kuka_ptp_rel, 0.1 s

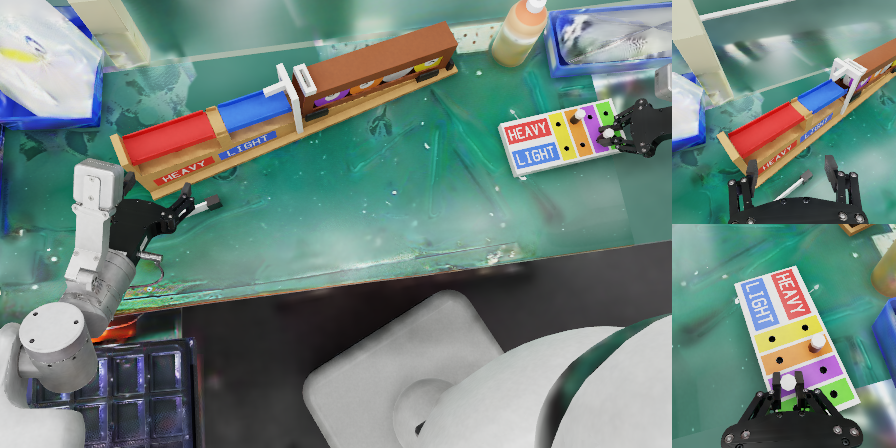R joints 34 101 -89 -88 58 -28 42, 260 -440 45, 41 58 -71, 81 -58 0, 14. L joints -74 75 90 -104 -75 17 -13, 505 208 196, 62 -57 -54, -68 -73 0, 70. Camera 192 124 948, 19 -12 -97, -53 -85 0

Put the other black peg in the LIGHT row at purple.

R: PTP_REL {A1 -0.11, A2 -0.45, A3 -0.22, A4 0.40, A5 -0.10, A6 -0.27, A7 -0.26}
R: GRIP(1.3)
L: GRIP(70.6)
